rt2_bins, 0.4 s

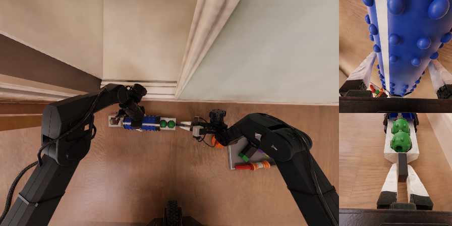R 273 -65 43, 8 94 -34, 100 -6 7, 13. L 291 153 50, -50 -11 -86, 87 -3 -50, 77. Camera 357 7 605, -3 0 -100, -1 -100 0

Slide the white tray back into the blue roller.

0 131 174 127 128 128 128 255 128 128 128 128 128 128 162
